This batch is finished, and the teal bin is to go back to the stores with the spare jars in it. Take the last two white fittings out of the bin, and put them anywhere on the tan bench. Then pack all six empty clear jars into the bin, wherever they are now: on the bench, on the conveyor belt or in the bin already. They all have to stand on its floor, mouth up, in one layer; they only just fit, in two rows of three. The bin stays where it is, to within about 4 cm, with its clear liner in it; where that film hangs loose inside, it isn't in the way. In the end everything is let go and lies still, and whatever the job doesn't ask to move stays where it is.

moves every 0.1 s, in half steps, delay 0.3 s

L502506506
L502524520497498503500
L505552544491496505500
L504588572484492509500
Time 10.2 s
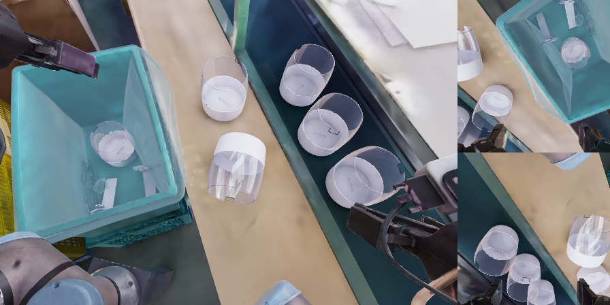C566 R556581265512588546402502520088 L437576322513587548403501523087

L499630598479490512500
L491676617473486514500
L474722631467484516500
L473684602473486514500
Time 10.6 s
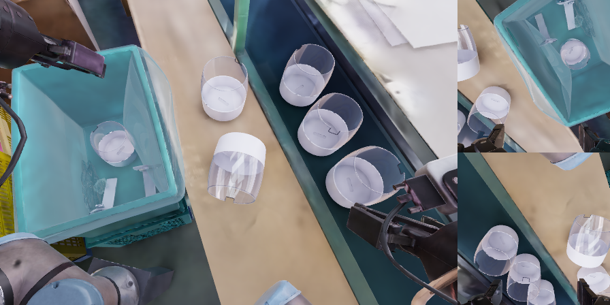C566 R556581265512588546402502520088 L438580325511588546402501522087

L458718598468486513500
L437752589465484514500
L444708566470486511500
L423752558465484510500
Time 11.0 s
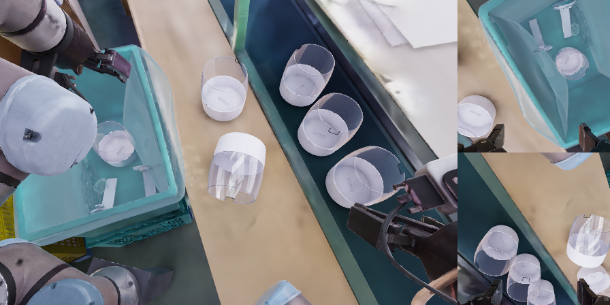C566 R556581265512588546402502520088 L436603340502594535401496516087

L439690534473488508500
L417736522467486508500
L396780499462482507500
L411732495468486505500
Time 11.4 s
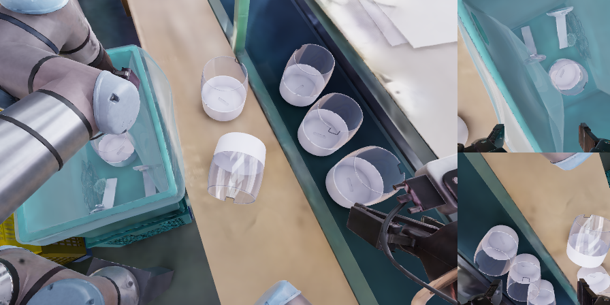C566 R556581265512588546402502520088 L429630350496597522401493511087

L392768467464482504500
L420698467472488504500
L403732439468484503500
L391756407463482502500
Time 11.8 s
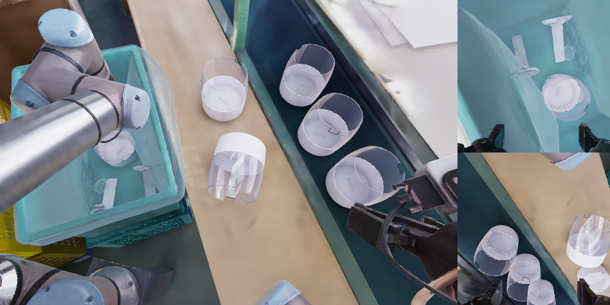C566 R556581265512588546402502520088 L419659352492599508401491505087

L411710418469486501500
L405726388466484499500
L408726362464484498500
L429676385472488498500
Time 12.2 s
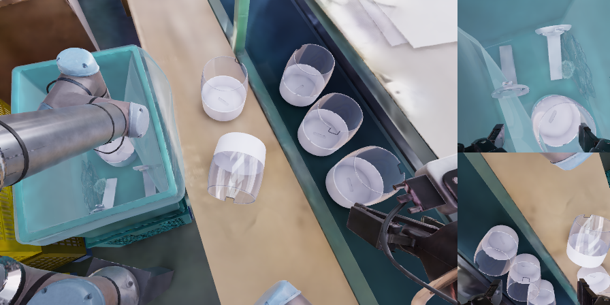C566 R556581265512588546402502520088 L408687345490599494400490500087

L430676368472486496500
L438664360472486496500
L443654356474486495500
L453634366476488497500
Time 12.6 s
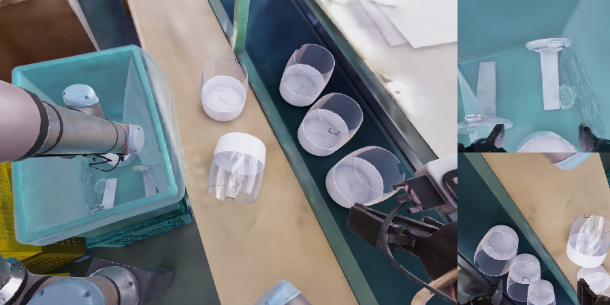C566 R556581265512588546402502520088 L397713332491598480401490495087

L467600393482490497500
L479564429489494497500
L488536458493496498500
L493520477
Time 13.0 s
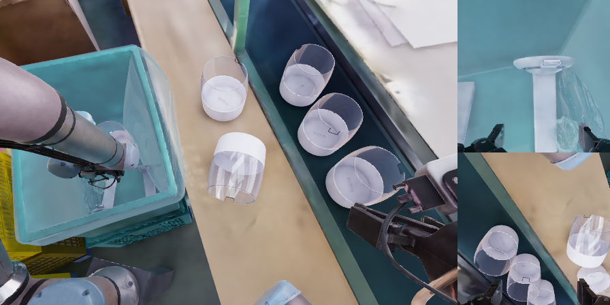C566 R556581265512588546402502520088 L390731316494595469401491491087

L497510488
L498506494
L499502496
hold
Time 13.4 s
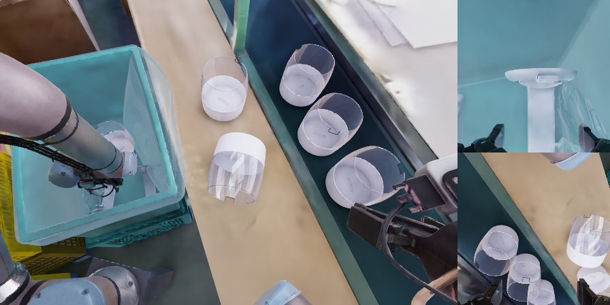C566 R556581265512588546402502520088 L388737309496594466401492489087

hold
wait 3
L501510496500500500482
L499518490500500500482
L500526485500500500482
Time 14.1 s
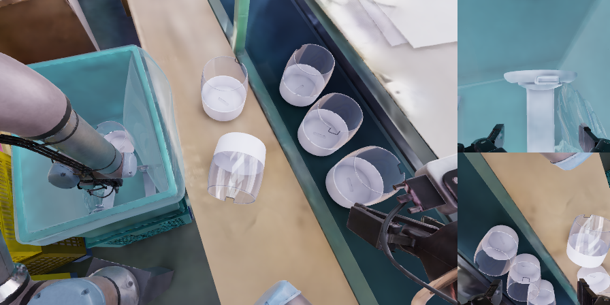C566 R556581265512588546402502520088 L388737309496594465401492489087

L499530482
L499530482
L499528482
L498524486
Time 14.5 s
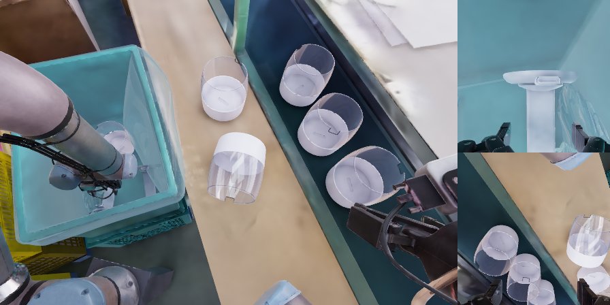C566 R556581265512588546402502520088 L388739308496594465401492489074

L498522486500498500500
L499520488
L499518488
L499518490
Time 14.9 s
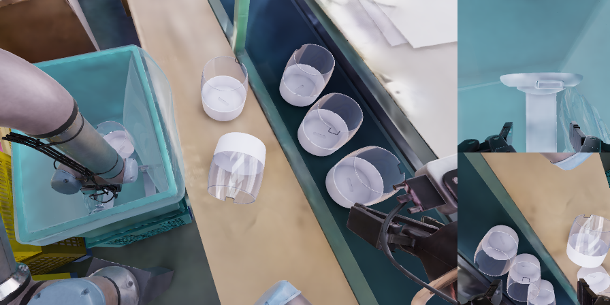C566 R556581265512588546402502520088 L388742306496594465401492489069

L499516490
L500516492
L500514492
L500512494
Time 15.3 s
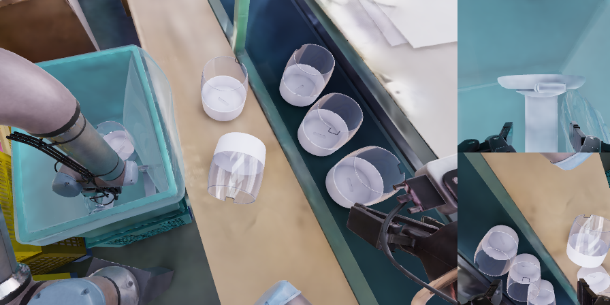C566 R556581265512588546402502520088 L388745304497594465401492488069

L500510494
L500510494
L500510494
L500508494
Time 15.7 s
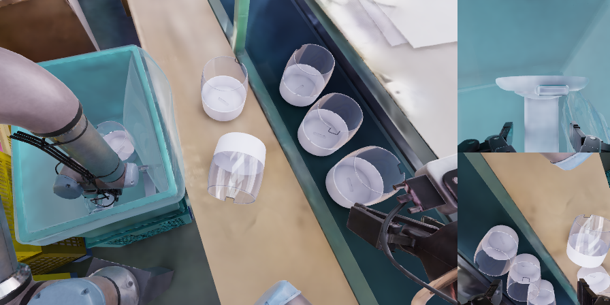C566 R556581265512588546402502520088 L388746303497594465401492488069

L501508496
L499508496
L499508496
L499508496500498500500
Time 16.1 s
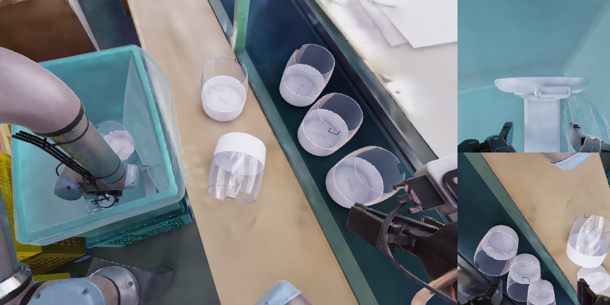C566 R556581265512588546402502520088 L388747302497594465401492488069

L499508496
L499508496
L501508496
L501506496
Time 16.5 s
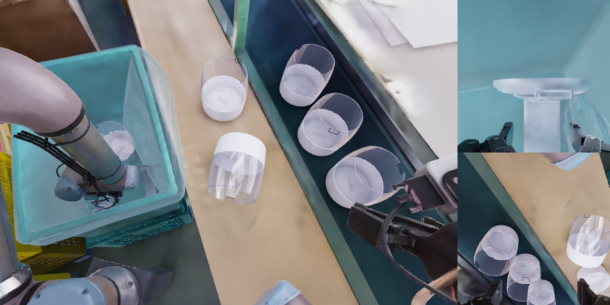C566 R556581265512588546402502520088 L388748302497594465401492488069

L501504498
L499504498
hold
hold
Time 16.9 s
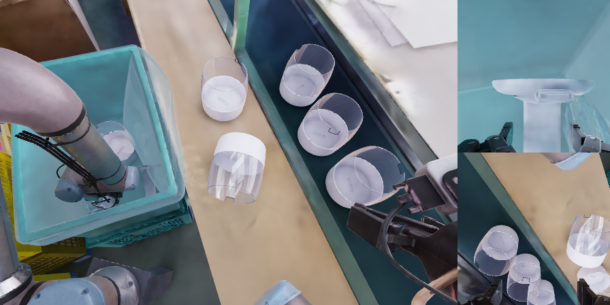C566 R556581265512588546402502520088 L388749301497594465401492488069

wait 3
L501498502500500500460
L501498502500500500460
L500498500500500500460
hold
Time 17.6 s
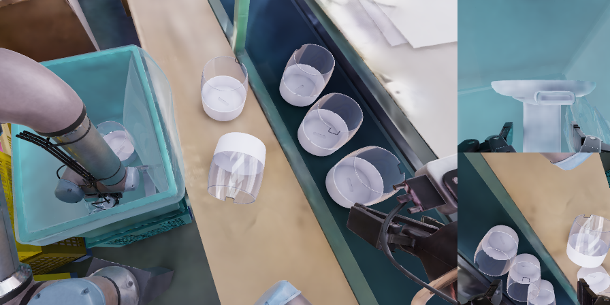C566 R556581265512588546402502520088 L387750301497594465401492487069

L501498502500500500460
L501498502500500500460
L500472500500500500460
L500448500500500500460
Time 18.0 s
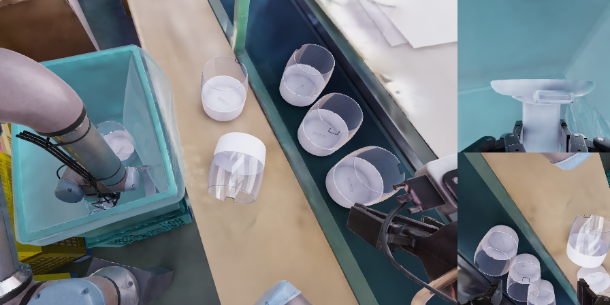C566 R556581265512588546402502520088 L387750301497594465401492487045

L500404500
L501370498
L502340499
L504322499
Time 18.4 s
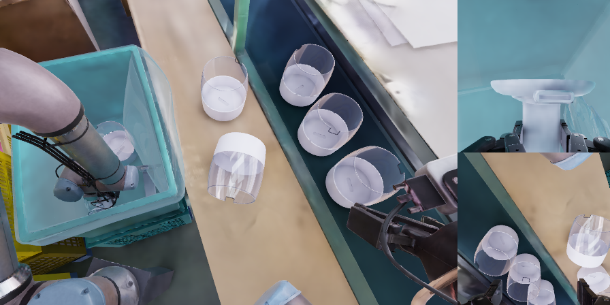C566 R556581265512588546402502520088 L387747301497594465401492487045

L504360499
L513358509
L524354518
L542348538502500499490
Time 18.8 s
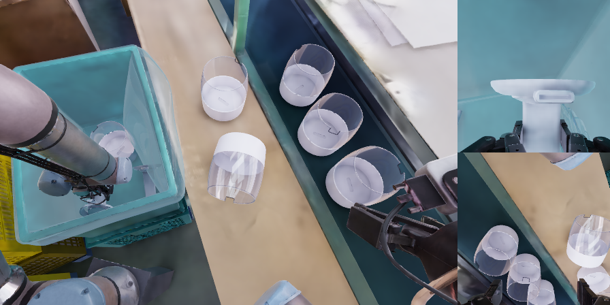C566 R556581265512588546402502520088 L387729302497594465401492487045

L560342555
L552380549
L565384560502498499490
L575388570
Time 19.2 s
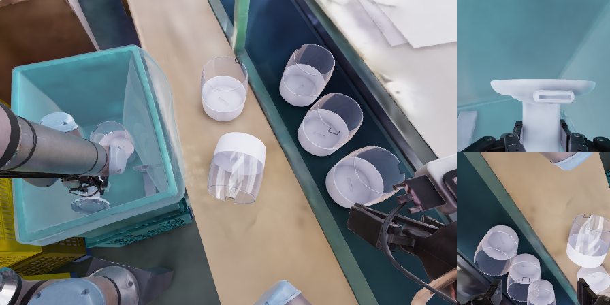C566 R556581265512588546402502520088 L390712304497594465401492487045

L587380583504498499490
L596372593
L576400574
L581398576504498499490
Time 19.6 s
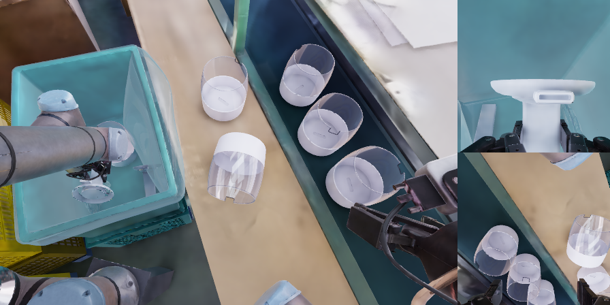C566 R556581265512588546402502520088 L398697311497594466401492486045

L583394578
L590384588503498497490
L598374594
L578402573
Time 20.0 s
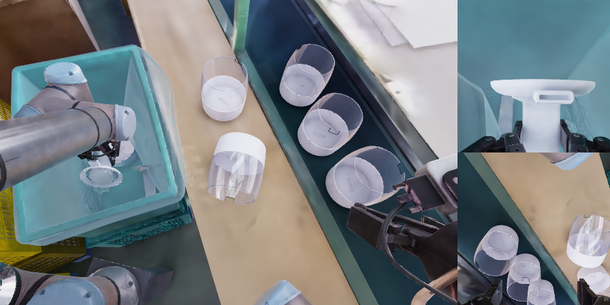C566 R556581265512588546402502520088 L408683321498594467401493486045

L581398576504500499490
L581394578
L590384588504498499490
L598374594
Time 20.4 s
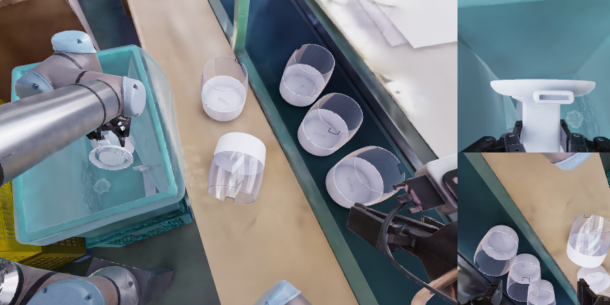C566 R556581265512588546402502520088 L418670331499595468401494485045

L578402575
L581400576503498497490
L581398578
L566420562
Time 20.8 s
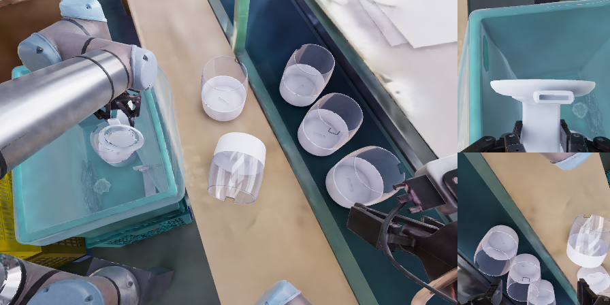C566 R556581265512588546402502520088 L427658340500595470401495484045

L548442544
L529468527
L515486514
L509496508
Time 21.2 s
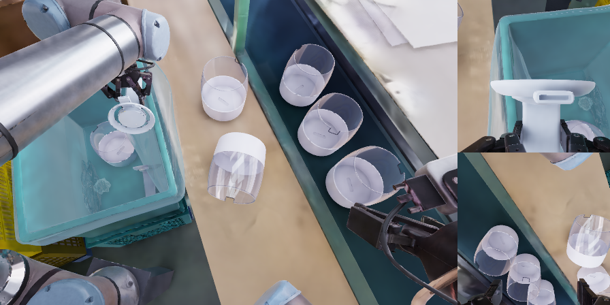C566 R556581265512588546402502520088 L437644350501596471401496483045

L505500503
hold
hold
hold
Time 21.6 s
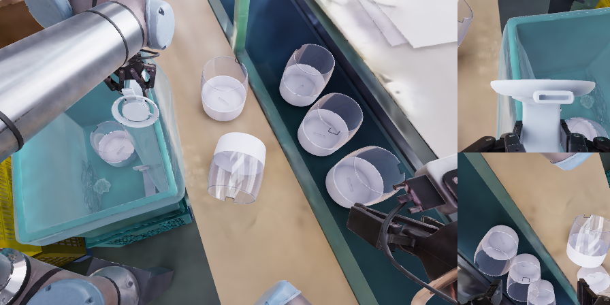C566 R556581265512588546402502520088 L440641353501596471401496483045

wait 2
L501502510
L510504535
L524510574499502502490
L541518619
L555534659497502503490
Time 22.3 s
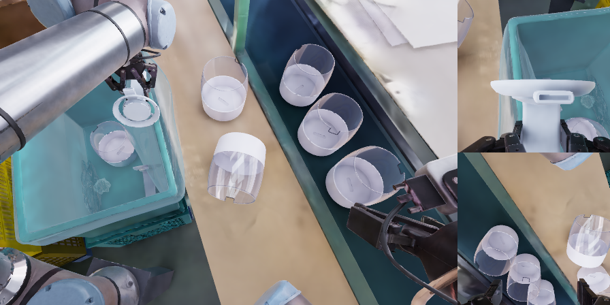C566 R556581265512588546402502520088 L440642353501596471401496483045

L568552689495502504490
L575574705493502504490
L578594711493504504490
L577612700493504504490
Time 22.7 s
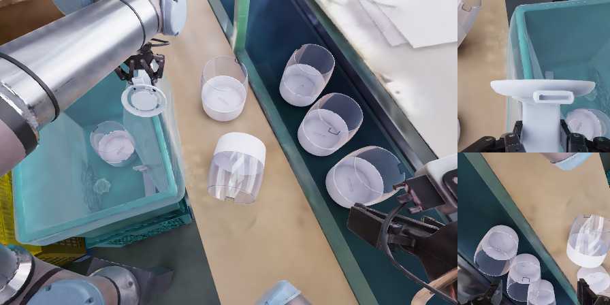C566 R556581265512588546402502520088 L444644366500595470401495484045

L572624681493504504490
L562624655494504502490
L550612623494502502490
L536588587
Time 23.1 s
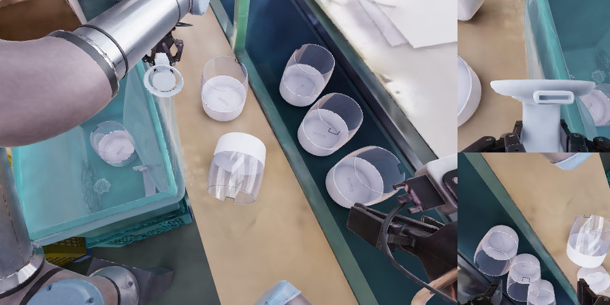C566 R556581265512588546402502520088 L454654390498595467401493485045

L523560556
L513536530
L506518515
L504508507
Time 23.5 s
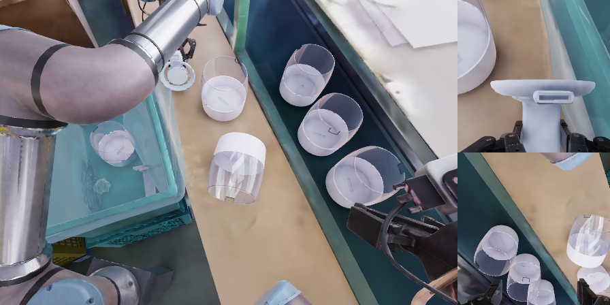C566 R556581265512588546402502520088 L460667406497594465401492486045

L501502504
hold
hold
hold
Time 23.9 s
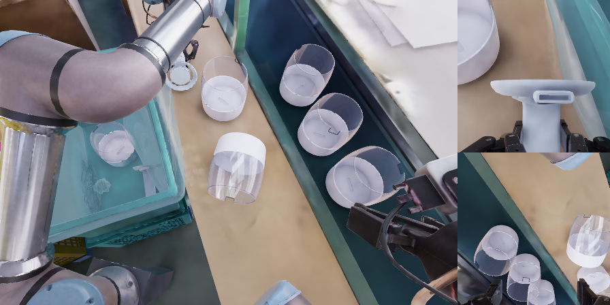C566 R556581265512588546402502520088 L461670409497594465401492487045

L500502500
L499504498
L499506498
L500506500
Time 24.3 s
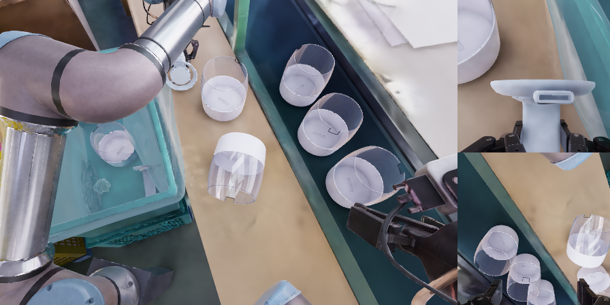C566 R556581265512588546402502520088 L461671409497594465401492487045

L499508498
L500508500
L499508498
L499508498
L499508498
L499508498
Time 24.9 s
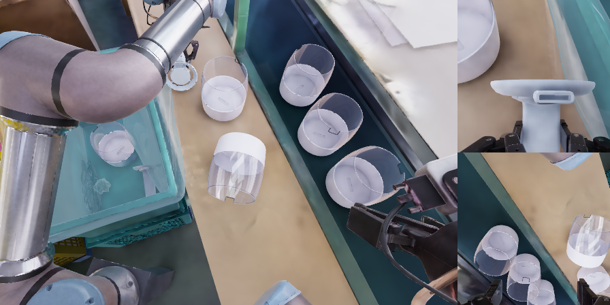C566 R556581265512588546402502520088 L461671410497594465401492487045

L499506498
L499506498
L499504498
hold
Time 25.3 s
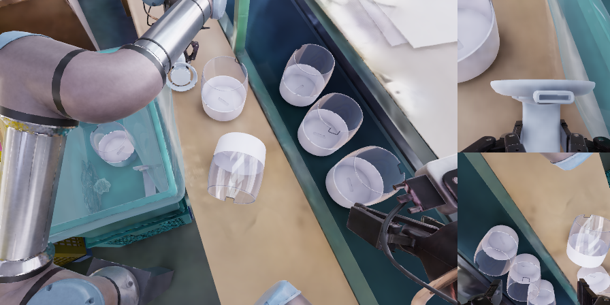C566 R556581265512588546402502520088 L461672409497594465401492487045

hold
hold
hold
hold
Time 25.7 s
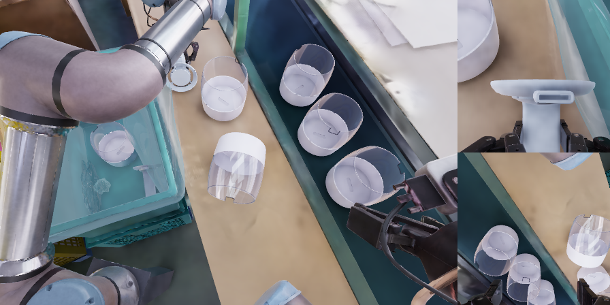C566 R556581265512588546402502520088 L461672409497594465401492487045

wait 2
L501498502500502500525
L501498502500502500525
L501496502500502500525
L501498502500500500525
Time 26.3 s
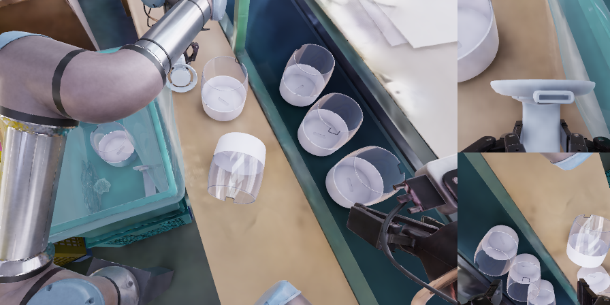C566 R556581265512588546402502520088 L461673409497594465401492487045

L501480510500500500521
L501462518500500500505
L497428524501500498500
L493398527505500494500
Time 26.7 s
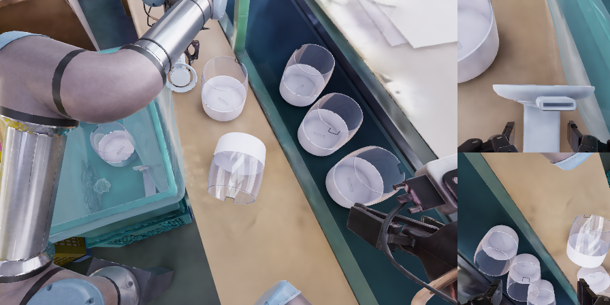C566 R556581265512588546402502520088 L461672409497594465401492487068

L476378503511500488500
L463366480515500481500
L448366444522502475500
L438374416525502470500
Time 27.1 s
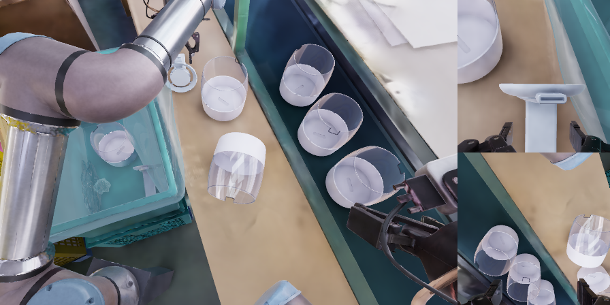C566 R556581265512588546402502520088 L462665412497594466401493487070

L432386395527502465500
L428392383529502462500
L426398376529502462500
L424400374528502461500
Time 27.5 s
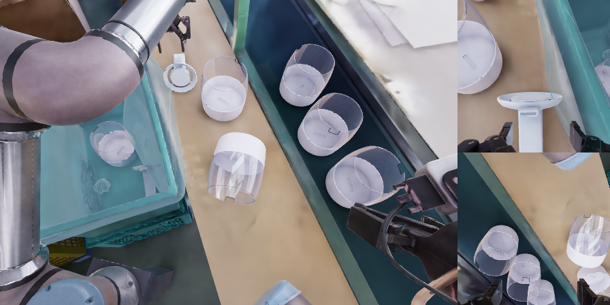C566 R556581265512588546402502520088 L457649407506596473401503488070

L423402372528502461500
L425402372528502461500
L442426402521502471500
L461450432515502479500
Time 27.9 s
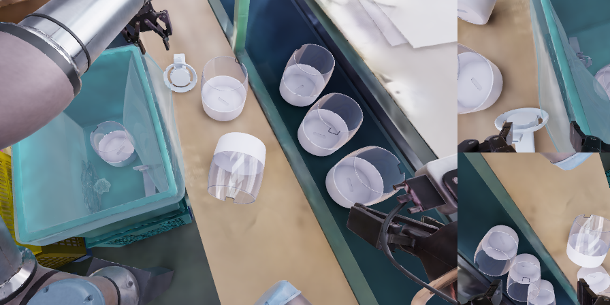C566 R556581265512588546402502520088 L448636393521596484402520490070

L478472459507500490500
L488486479505500494500
L493494490
L496498495
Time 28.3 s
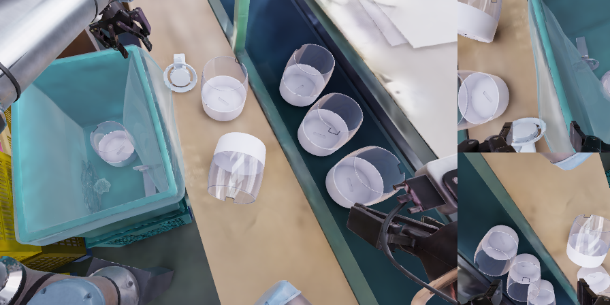C566 R556581265512588546402502520088 L441626381534594492406533494070

L497498497
hold
hold
hold
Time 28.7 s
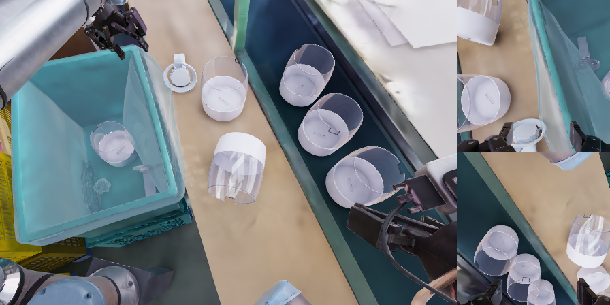C566 R556581265512588546402502520088 L440625379535593494407535494070

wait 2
L497512497
L488540481496500501500
L474584453492502502500
L457632419488504503500
L441676378487506504500
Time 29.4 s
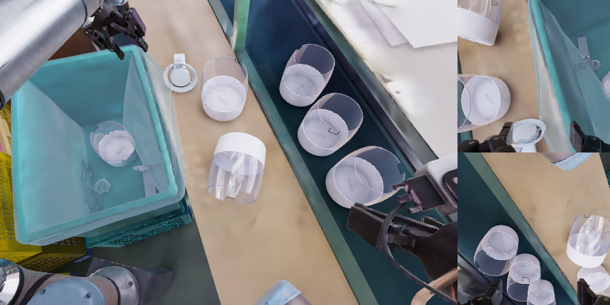C566 R556581265512588546402502520088 L439625379535593494407535494070

L430708337483506505500
L443668362487506504500
L439678334485506504500
L440680307484506503500
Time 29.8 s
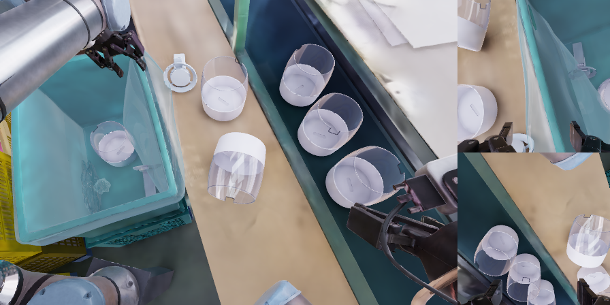C566 R556581265512588546402502520088 L436636373534593491406534494070

L452642341488504501500
L450646315486506502500
L452640301486506502500
L453634291484506503500
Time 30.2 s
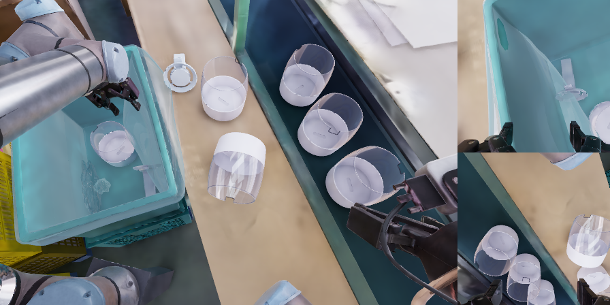C566 R556581265512588546402502520088 L429659354532593484405532494070

L458618300486506502500
L469588338488504501500
L480558389492502500500
L489532434
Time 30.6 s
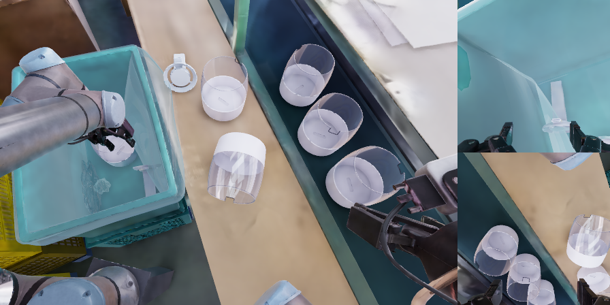C566 R556581265512588546402502520088 L422679328531592477405531494070

L494516464
L497508482
L498504492
L499502496
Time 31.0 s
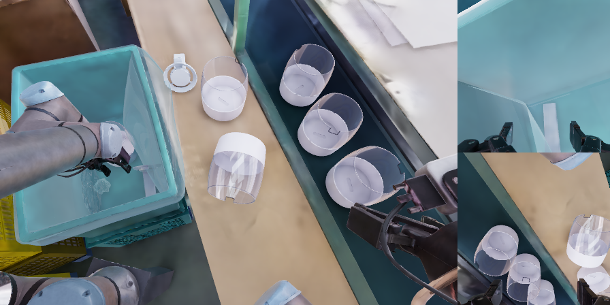C566 R556581265512588546402502520088 L419687313530591472405530494070

hold
hold
hold
hold
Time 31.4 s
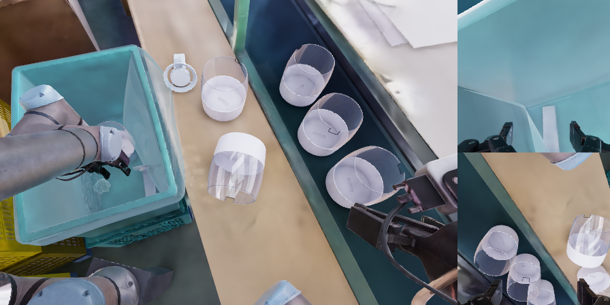C566 R556581265512588546402502520088 L419688311531591472405530494070

L502508506
L506532515
L512568528
L519612538
L527654544
L533690540
L536716531
L537728514
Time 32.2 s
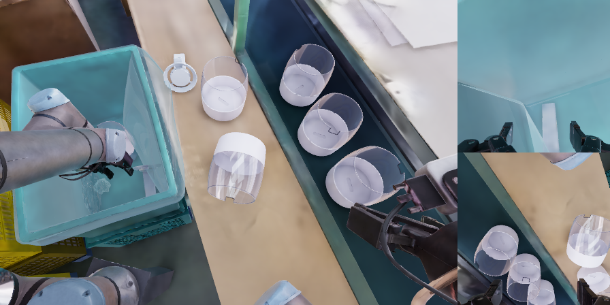C566 R556581265512588546402502520088 L419695314530591472405530494070

L537726498
L532710482500498500500
L528680473
L521636473
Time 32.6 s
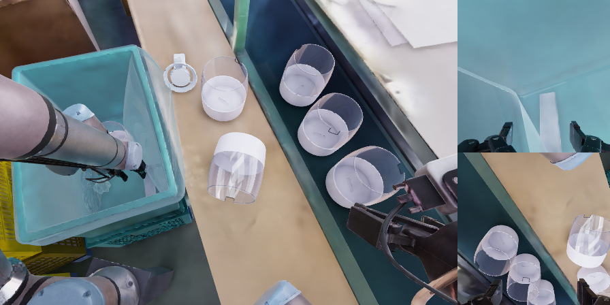C566 R556581265512588546402502520088 L423719318530591472405530494070

L515590479
L508552485
L506528492
L503514497
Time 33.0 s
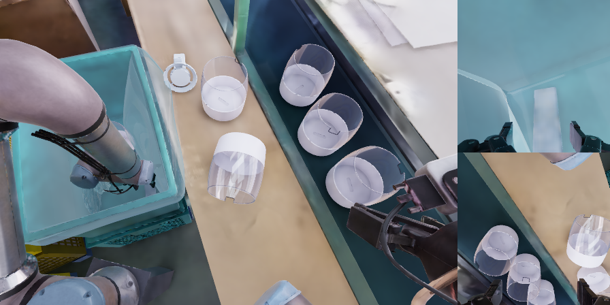C566 R556581265512588546402502520088 L427741316531591473405530494070

L504508499
L502504499
hold
hold
